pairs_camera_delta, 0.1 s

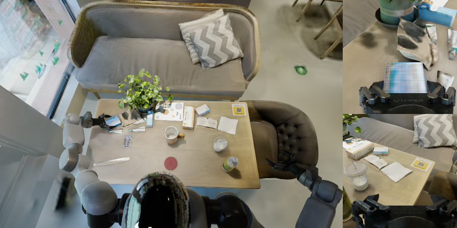R 578 227 1080, -35 -40 85, 89 -43 17, 102. L -425 56 1407, 64 1 77, 47 79 -40, 88. Camera 1296, -2 -44 -90

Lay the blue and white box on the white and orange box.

L: position x=+0 y=+1 z=+4 grip=-8
